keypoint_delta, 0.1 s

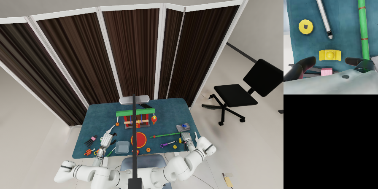R 382 1199 460, -26 97 1, 1 0 100, 55, tips 0 94 122, -9 138 139, -14 82 80, -29 82 69, -48 84 66. L -270 990 401, 63 67 39, 13 -59 80, 31, tips -4 96 113, 14 121 137, 14 82 76, 29 81 63, 47 85 58. Camera 1255, -3 73 69, 100 4 0

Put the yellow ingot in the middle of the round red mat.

R501501498499500494501500507t500500500i500500500 L500500500501496505499503496i500500500m500500500
